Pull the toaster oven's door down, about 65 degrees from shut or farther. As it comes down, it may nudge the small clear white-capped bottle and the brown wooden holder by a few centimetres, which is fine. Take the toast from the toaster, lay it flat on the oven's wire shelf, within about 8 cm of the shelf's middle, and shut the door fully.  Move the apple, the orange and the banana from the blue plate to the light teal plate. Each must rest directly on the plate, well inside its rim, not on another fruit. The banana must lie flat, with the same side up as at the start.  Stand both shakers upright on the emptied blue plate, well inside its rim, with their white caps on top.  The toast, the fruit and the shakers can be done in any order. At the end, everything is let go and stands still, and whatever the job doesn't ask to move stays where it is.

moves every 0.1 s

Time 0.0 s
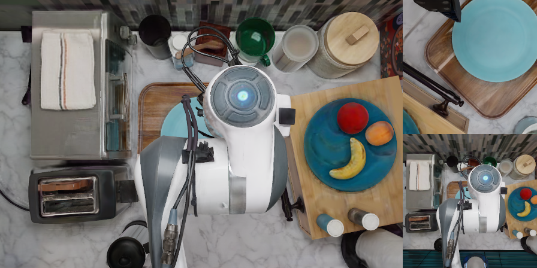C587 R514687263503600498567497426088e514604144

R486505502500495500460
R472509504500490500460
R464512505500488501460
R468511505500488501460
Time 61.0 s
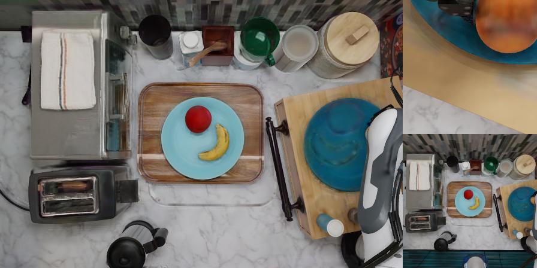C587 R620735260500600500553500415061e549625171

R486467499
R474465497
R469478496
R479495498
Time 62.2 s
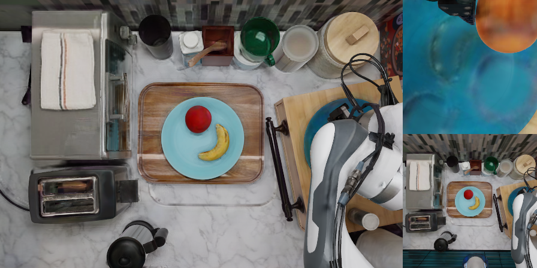C587 R583716259499600500554500416061e531610156

R467496497
R467497497500499499490
R467498497
R467497497
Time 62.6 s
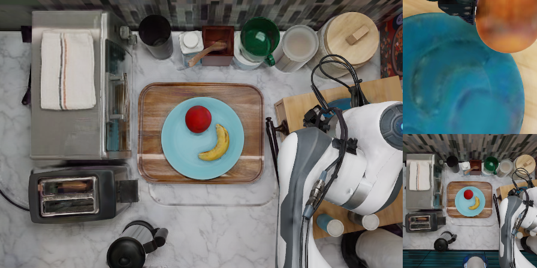C587 R570715258500600500554500416061e526607152

R468498498
R467499498
R467500498
R467500497500499500490
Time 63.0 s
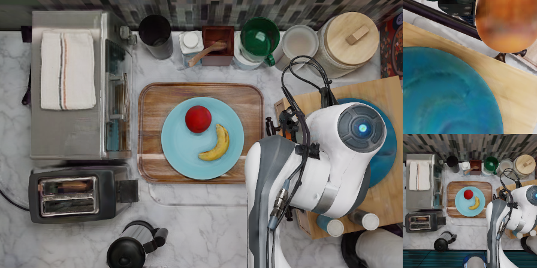C587 R554714257500600500555500416061e521605148

R467501497
R466502498
R465503499
R466503498
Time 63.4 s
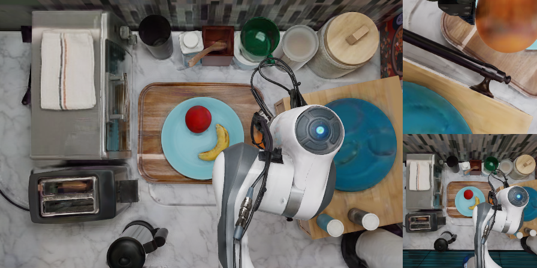C587 R540715256500600500555500417061e518604145

R467504498
R467504498
R467506498500499500490
R467507498
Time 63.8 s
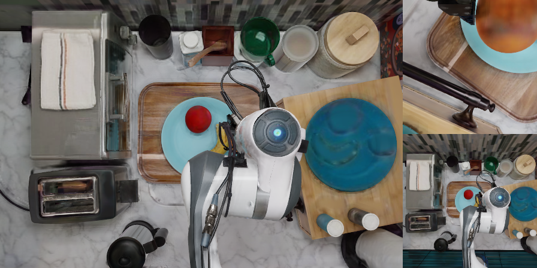C587 R525718256500600499556500417061e515604144

R468509498
R467509499
R468511498
R469513499
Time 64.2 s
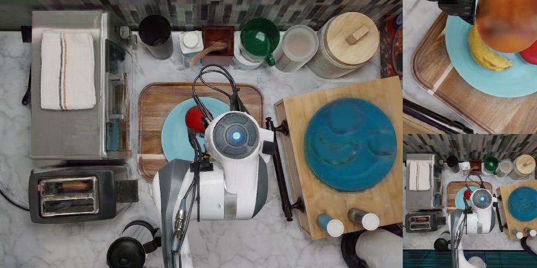C587 R511722255500600499556500417061e513604144

R470516499
R470517500500499500490
R473519500
R475521500
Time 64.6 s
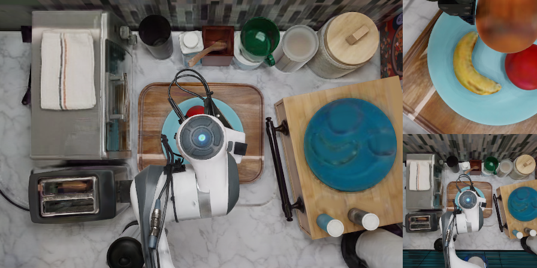C587 R499729254499600499557500418061e512605148

R478525500
R479527500
R483530501
R487531501
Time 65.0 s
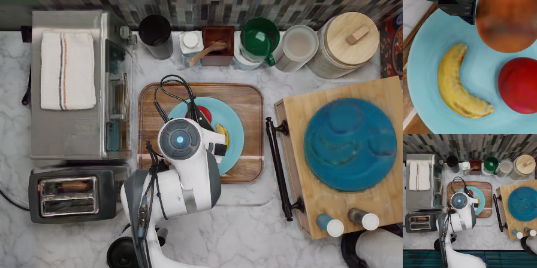C587 R491739254499600499557500418061e512607153

R492533501
R495532501
R498520501
R500516502
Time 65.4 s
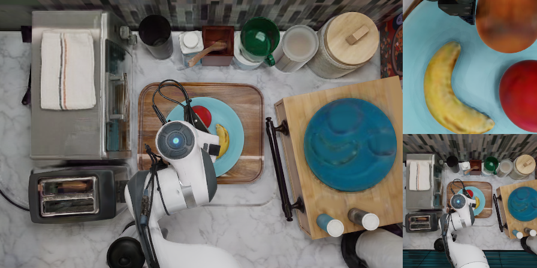C587 R488753254499600499557500418061e513610162

R501514501
R500519501
R500516501
R501510502
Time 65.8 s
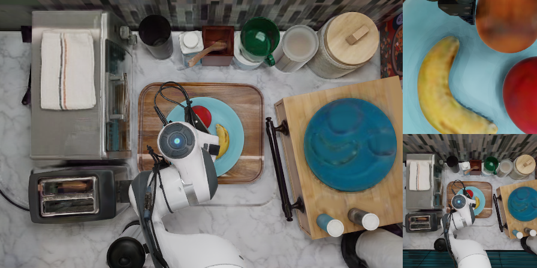C587 R488759254499600499557500418061e514612166

R500508501
R500509501
R501508501
R501507501
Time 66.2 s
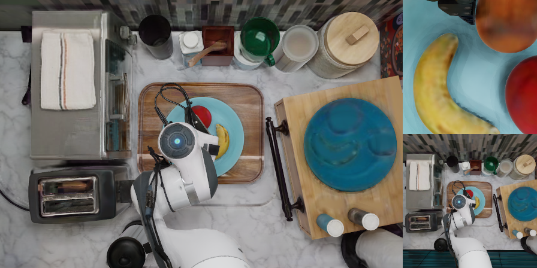C587 R488762254499600499557500418061e514614168

R500507501
R500506501
R500503501
hold
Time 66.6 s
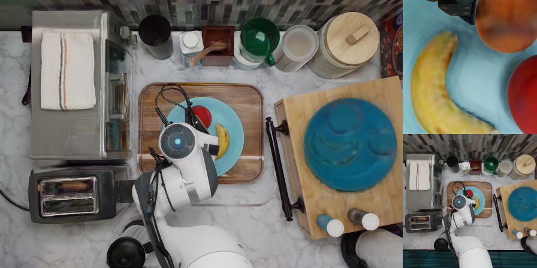C587 R488764254500600499557500418061e514614169

hold
hold
hold
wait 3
R500501500500500500518
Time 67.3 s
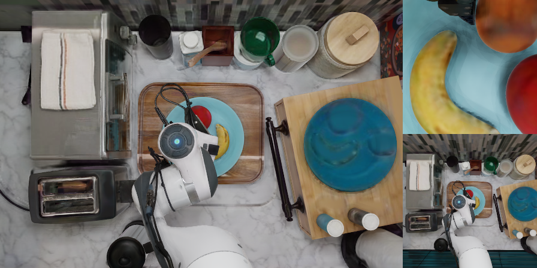C587 R488764254500600499557500418061e514614169

R500501500500500500518
R500501500500500500518
R500500500500500500512
R500482500
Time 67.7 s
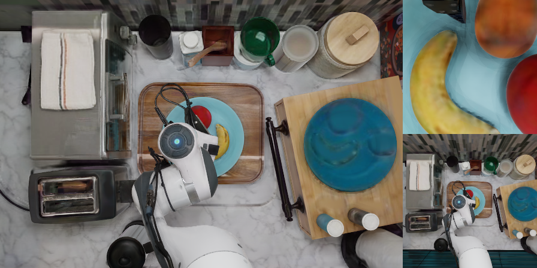C587 R488764254500600499557500418079e514614169

R500463500
R507447494500500500487
R514446489499500500487
R525455483499500501489
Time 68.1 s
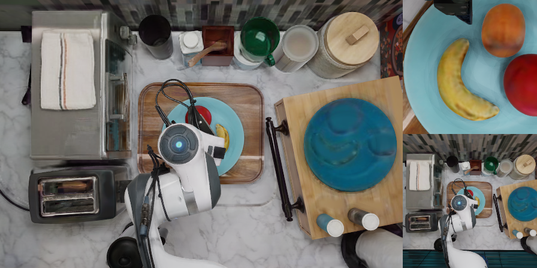C587 R493743252501600500556500417066e512607154

R530460480
R534466477
R535470477
R530477480
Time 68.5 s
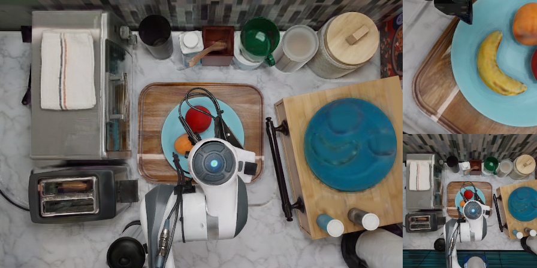C587 R506730245501600500556500417066e511603139

R526482483
R523485484
R524485484
R525485483
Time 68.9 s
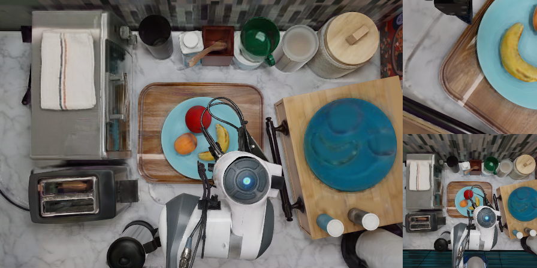C587 R519722238500600500556500417066e510602128

R524487483
R525488483
R526488484
R526488483
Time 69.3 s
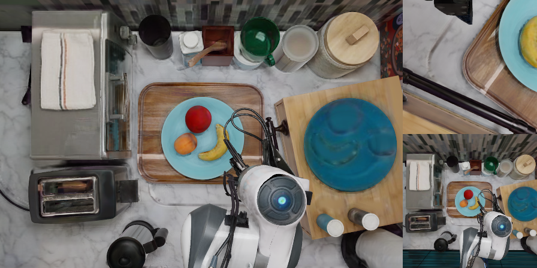C587 R530717231500600500556500417066e509602121

R526488483
R527489483
R528490483
R528491483
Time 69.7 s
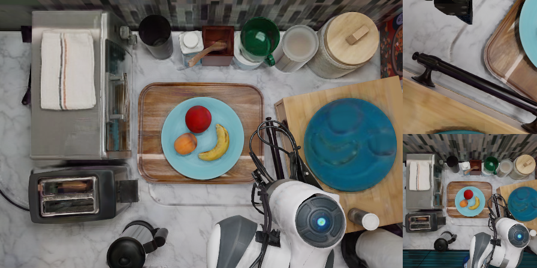C587 R542712225500600500556500417066e508603116

R527491482
R527492482
R527492482
R527493483
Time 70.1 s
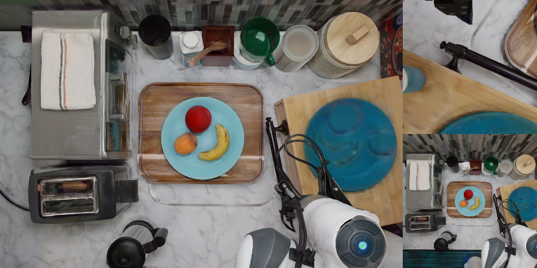C587 R554709218500600500556500417066e507603112

R527493483
R528494483
R528495483
R528495483
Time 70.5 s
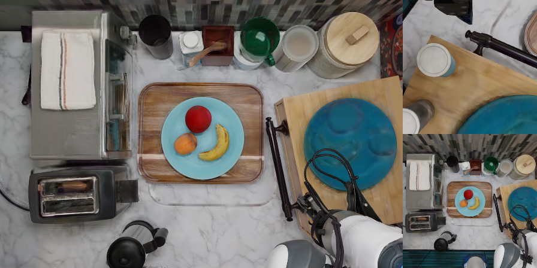C587 R566706211500600500556500417066e507603111

R528496483
R516497490
R513499491
R514500491
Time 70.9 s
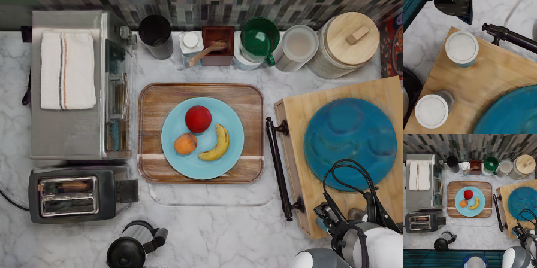C587 R574705206500600500556500417066e508603111

R519500489
R511500494
R506500497
R507501495
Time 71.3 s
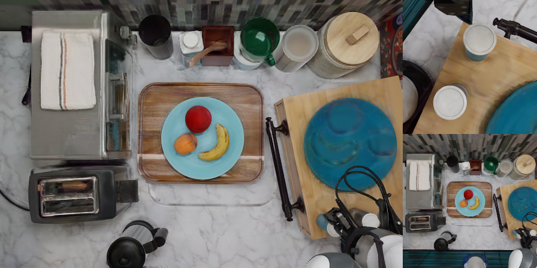C587 R579705204500600500556500417066e508603111

R510501494
R508501496
R506500498
R506500497
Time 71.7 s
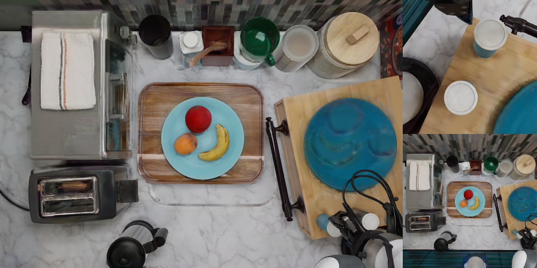C587 R581706202500600500556500417066e509603112

R507501496
R506501497
R503501499
hold
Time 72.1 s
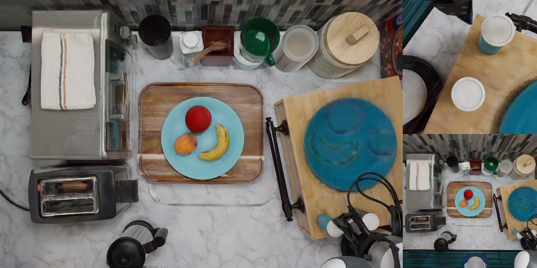C587 R584706201500600500556500417066e509603112

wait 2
R500514499501499499500
R500527499
R500524499
R501517501
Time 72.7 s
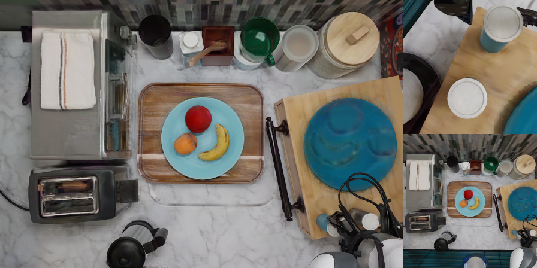C587 R584714201501600500557500418066e510603114

R501512501
R500518500
R500512500
R500507500
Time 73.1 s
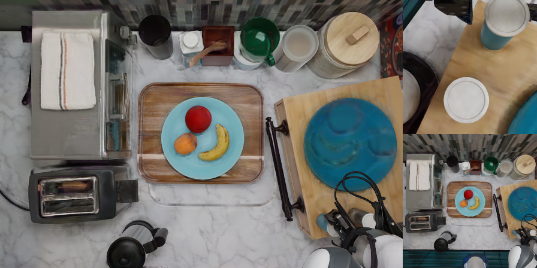C587 R584720201501600500557500418066e512602116

R500507500
R500510500
R500509500
R500507500
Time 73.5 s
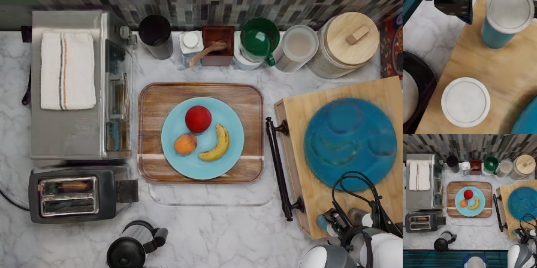C587 R584723201501600500557500418066e513602117

R500507500
R500507500
R500504500500500500460
R500501500500500500460
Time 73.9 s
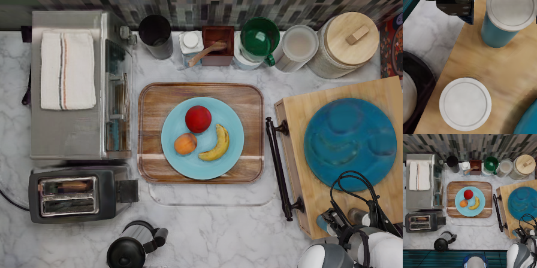C587 R584725201501600500557500418058e513602118

R500500500500500500460
R500500500500500500460
R500500500500500500460
R500500500500500500460
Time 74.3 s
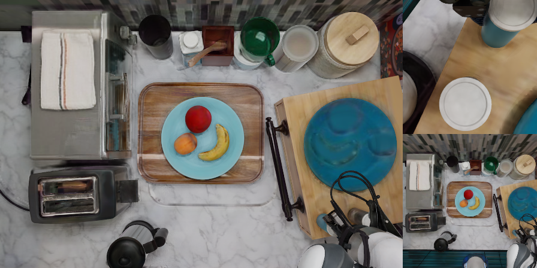C587 R584725201501600500557500418042e513602118

R500500500500500500460
hold
R501485505
R502471511
R503470521
